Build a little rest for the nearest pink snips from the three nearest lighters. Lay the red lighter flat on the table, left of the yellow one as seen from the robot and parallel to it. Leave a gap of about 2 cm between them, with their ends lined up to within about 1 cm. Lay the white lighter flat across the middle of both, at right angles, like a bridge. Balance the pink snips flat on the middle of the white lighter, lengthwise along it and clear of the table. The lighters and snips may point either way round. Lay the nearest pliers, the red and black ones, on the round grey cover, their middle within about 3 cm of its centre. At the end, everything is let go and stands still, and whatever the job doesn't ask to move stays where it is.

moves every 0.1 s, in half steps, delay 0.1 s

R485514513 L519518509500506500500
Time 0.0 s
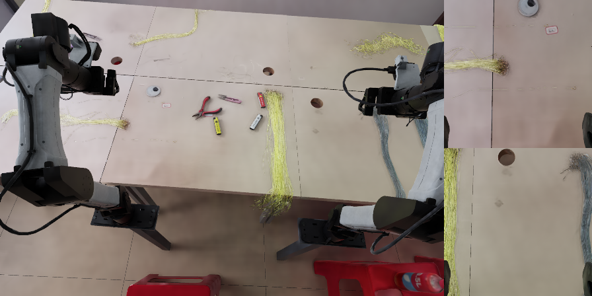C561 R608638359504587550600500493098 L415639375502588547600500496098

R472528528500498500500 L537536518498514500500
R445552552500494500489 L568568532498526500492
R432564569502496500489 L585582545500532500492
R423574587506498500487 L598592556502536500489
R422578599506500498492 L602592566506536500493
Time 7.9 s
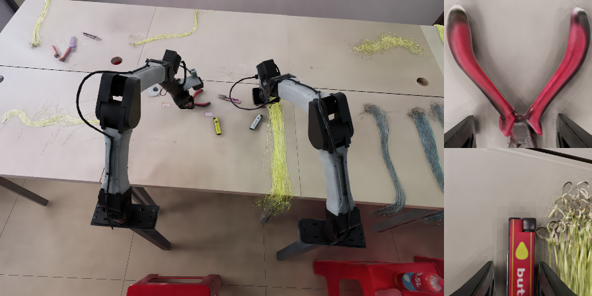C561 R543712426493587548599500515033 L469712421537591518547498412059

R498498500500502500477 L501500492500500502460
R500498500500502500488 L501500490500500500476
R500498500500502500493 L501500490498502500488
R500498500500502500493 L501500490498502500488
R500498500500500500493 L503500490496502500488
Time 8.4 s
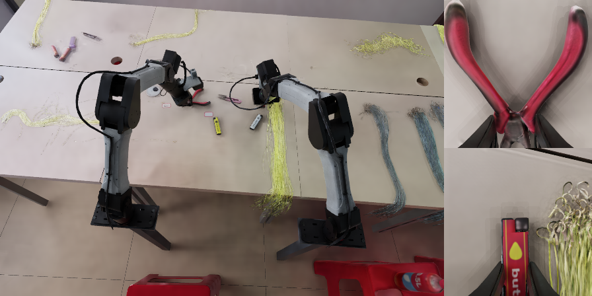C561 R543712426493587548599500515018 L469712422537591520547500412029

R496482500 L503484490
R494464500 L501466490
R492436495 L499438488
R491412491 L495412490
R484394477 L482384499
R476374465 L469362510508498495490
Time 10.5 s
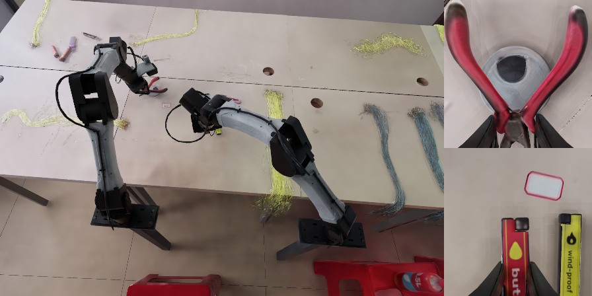C561 R486704389489588546598501521018 L423708433531593520559497420029

R509534509506506498490 L505502518510504493490
R505524512506504498490 L505494518510504493490
R505522510506504498490 L505492516507504492490
R507518508 L507492514507504492490
R508514505 L507492514507504492490
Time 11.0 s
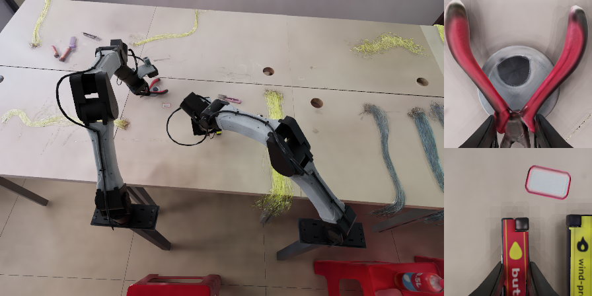C561 R486709389489588547598501521018 L423710434532593520559498419029

R508510505 L505490512508504493490
R508508505 L503490510506502496490
R508508505 L501492508
R508510505 L496494506
R508510503 L496494504
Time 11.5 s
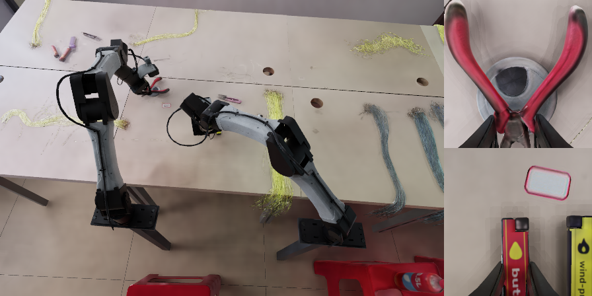C561 R486710390490587547598501520018 L425710435535591522557498418029

R506508502 L494496502
R504504502 L494498502
L496498500
L496498500
hold
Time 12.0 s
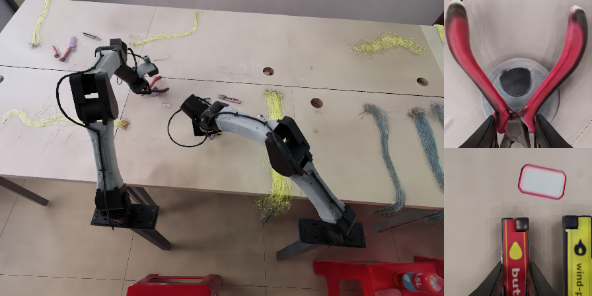C561 R487711390492587548598499519018 L424709435535591523558498418029

hold
hold
R504498504500504502490 L500500500500500502522
R508496507500508502490 L498500500500500502522
R508496507500506502490 L500500498500500500516
R506498504
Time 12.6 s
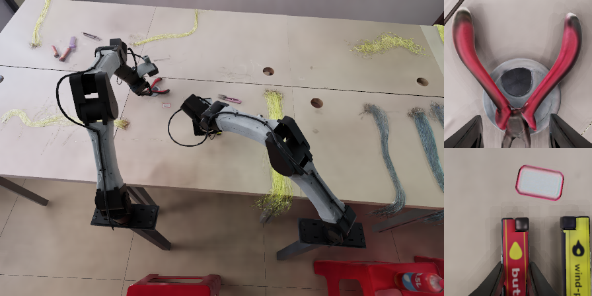C561 R487711390492587548598499517018 L424709435535591523558499418049

R504498502 L500480498
L500464496
L496432496
R500496500 L492410493
R500496500 L488392473498494500509
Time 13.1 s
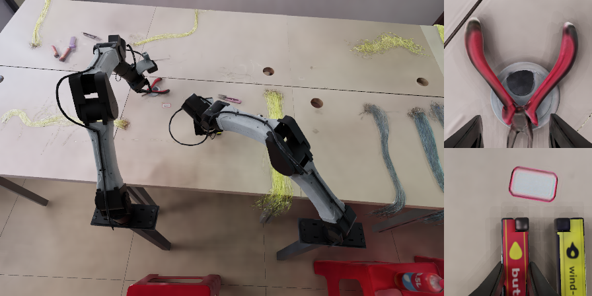C561 R488711391493587548599499516018 L424702437535590525558500418049

R500496500 L487390451496490498509
R498494500 L492408402498474494533
R498494500 L496418370505460492528
R498494500 L498436380509458491527
R498494500 L494440434520462495513
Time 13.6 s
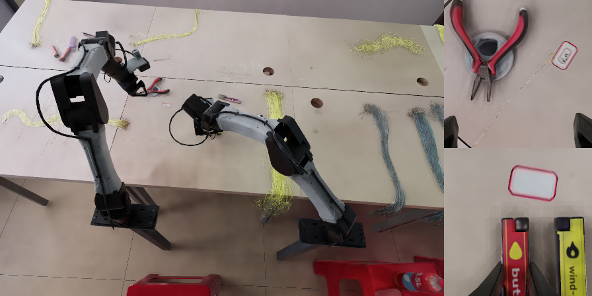C561 R488711391493587548599499516018 L422691419534591523566494426088

R498494500 L492462493520474499507
R498494500 L494490504510484499500
R498494500 L497498508504490500500
R498494500 L496498504504492500500
R498494500
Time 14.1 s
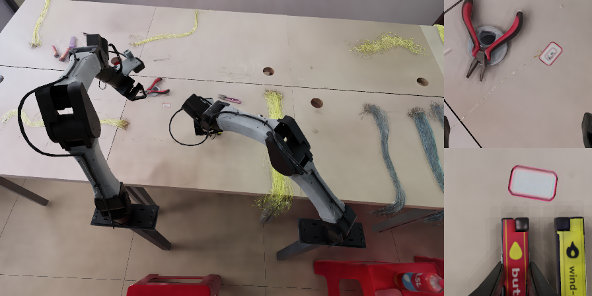C561 R488711391493587548599499516018 L422685415532588535575499434097

R498494500 L498498496
R498494500 L498492498
R498496500 L498488498
R498494500 L498490498
R500494500 L498492498
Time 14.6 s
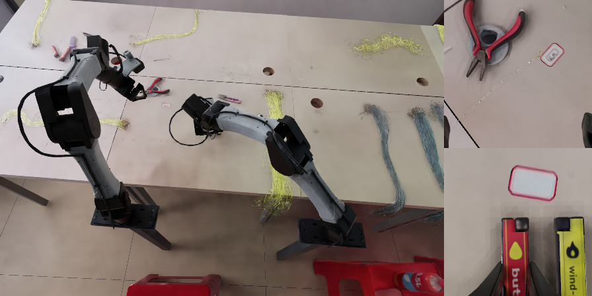C561 R488711391493587548599499516018 L422685414532588536577499436097

R500494500
R500496500
R500496500
R500496500
R500496500
R500496500
R500496500
R500496500
R500496500
R500496500
R500496500
R500496500
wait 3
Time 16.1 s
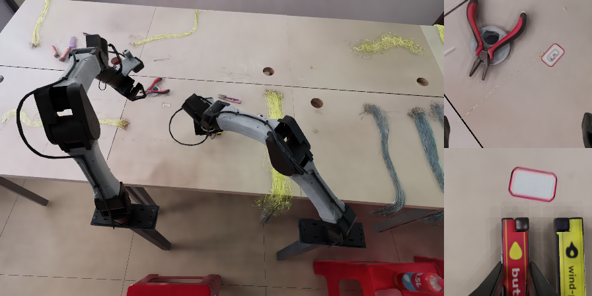C561 R488711391492587548599500516018 L421684414531588537577500436097

hold
hold
R500502500498500498516
R500502500498500498516
R500502500498500498513
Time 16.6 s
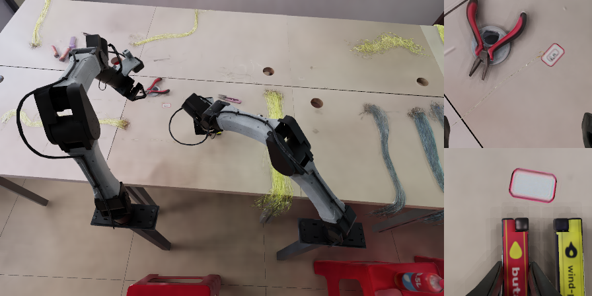C561 R488710391493587548599499516032 L421684414531588537577499436097

hold
R498504500
R500508500
R500510500
R502514498
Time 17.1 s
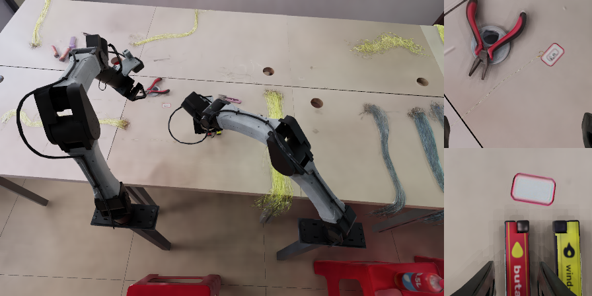C561 R488709391492587549599500516033 L421684414531588537577499436097

R502498498
R502482498
R502454494 L526504496
R503434490 L552506493498500500500
R511420479 L597512484498496502493
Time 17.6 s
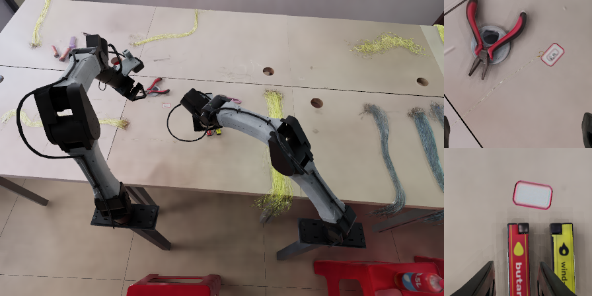C561 R487703391492587549599500516033 L422686414531588536577498436097

R518406475 L637508477500496502493
R558400466500504498508 L659500476504492502490
R594392460502504500508 L657492482506488502494
R629396456502506502512 L650494488508482501491
R636404467506508506508 L648498488506480502494
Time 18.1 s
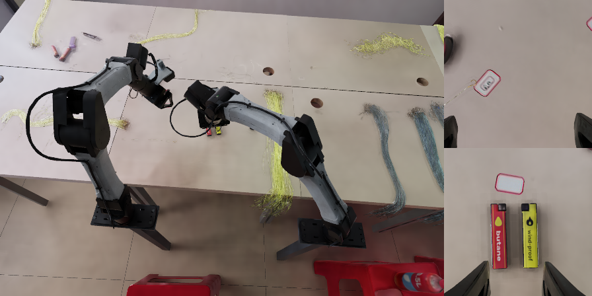C561 R500689384496589546599497515044 L454690407530590531575497434083

R639420479507508508513 L649502484506478502491
R635436477504504506509 L649506486504478502494
R630444472504502504513 L652512488502478502491
R626442468502498504508 L652516494502478502494
R626442466502498504512 L654516492502478502491
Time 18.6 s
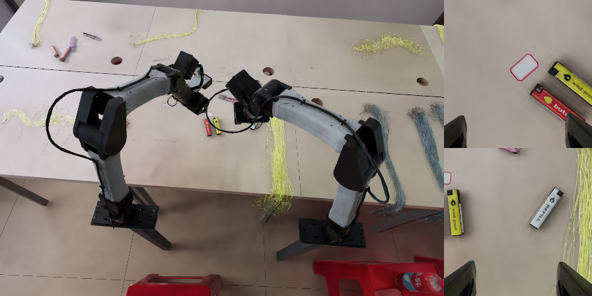C561 R530674379499587549600498506064 L486692401527591532578499437070

R630444464500498504508 L654514488502478502494
R634450457498498502513 L653516484502478502491
R633456451496496500509 L649522480500478502494
R631458449494494500513 L637534477498480504492
R631462447494492498509 L627544478496482506495
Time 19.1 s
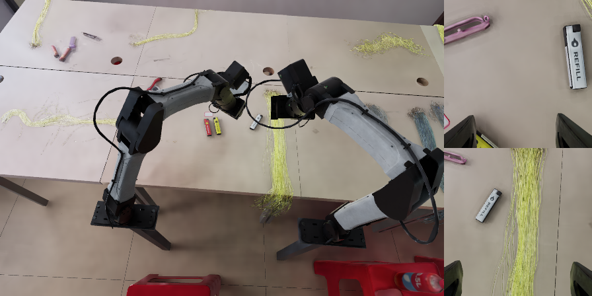C561 R556661374500585552600500500082 L517694397526590534581498441058

R621466450492492499511 L593546480497484508500
R611472451492490499507 L563544484499484508500
R580482459490488501507 L523532486499488508500
R554486466492486501500 L508516493500490506500
R517492479496484502500 L498508502502492504500
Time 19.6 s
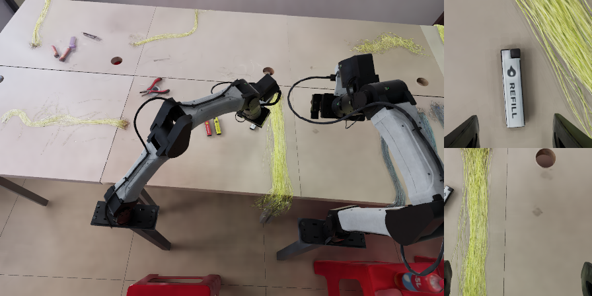C561 R583653368505586551600498494097 L535700393523592533584498446055

R495494488498484504500 L500504504504494504500
R488494493500486506500 L502508504504496504500
R488494495502490506500 L502508502
R490494497502492504500 L502508502
R490492499504492504500 L502508500
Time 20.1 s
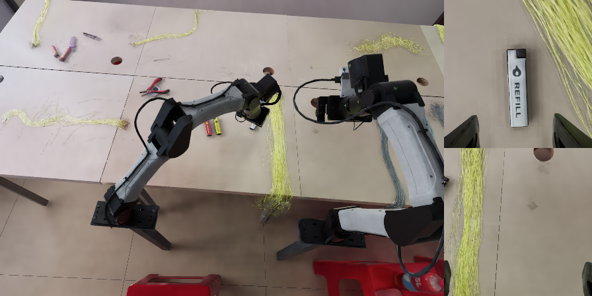C561 R585653366503587549600498499098 L534700394521591535586500448055

R492494499502494504500 L502506502
R494496500
R496498502 L504498500
L504496500
L504496498
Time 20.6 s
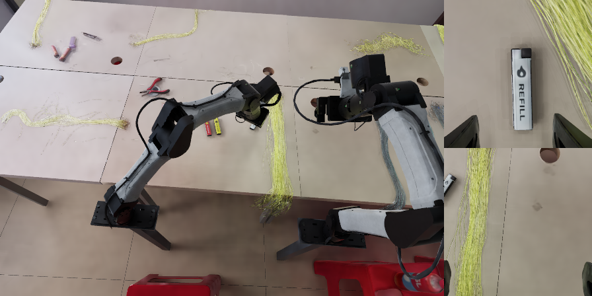C561 R584652365500587549600500502098 L533702394520592535586501449055

L504496498
L504496500
L502496500
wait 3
L508512507
L517526515500498500500
L519538519
L513554515
L503554508496498504500
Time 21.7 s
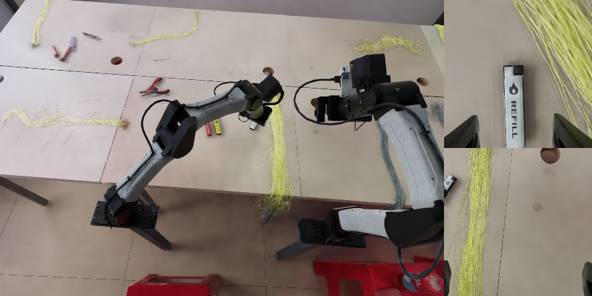C561 R584652365499587549600500502098 L537705396521591536586500449055

L501542508
L501532510
L501530510
L498530506
L494530502
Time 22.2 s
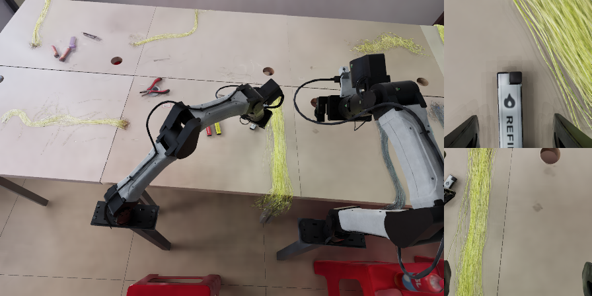C561 R584652366499587549600500502098 L539708398522590537586500449055

L492528501496498504500
L492524499496498504500
L492522499
L492520501
L492518501
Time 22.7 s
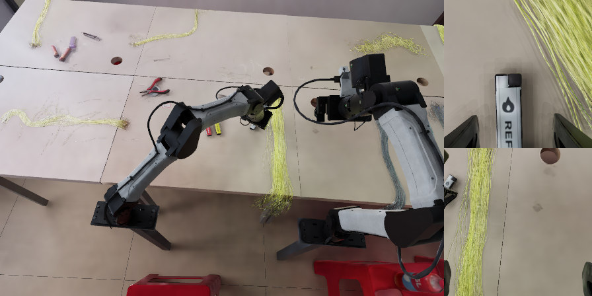C561 R584652366499587549600500502098 L539710398521591536586500449055

L494512498
L496506498
hold
hold
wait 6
L494500502498500500460
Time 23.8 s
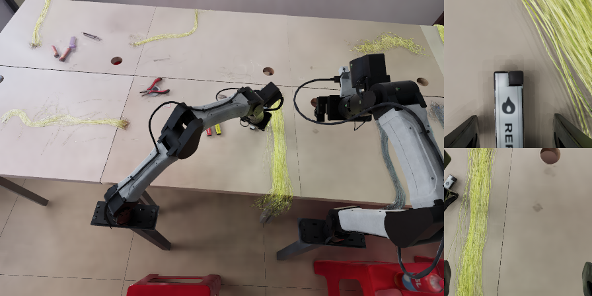C561 R584652366499587550600500502098 L538712397520591535586500449055

L490500505498500500460
L490500503498500500474
L490500503498500502493
L490500501498500502493
L490500503498500502493
